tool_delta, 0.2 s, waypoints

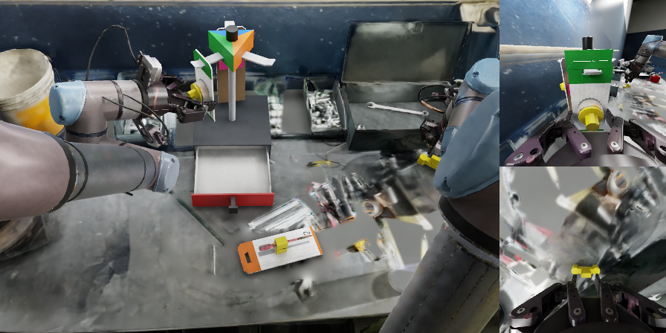R 488 787 628, 15 97 21, -81 0 59, 40. L -82 670 684, 75 42 51, 57 0 -82, 70. Camera 847, 3 81 59, 100 -3 0

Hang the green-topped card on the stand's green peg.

L502501505500504500490
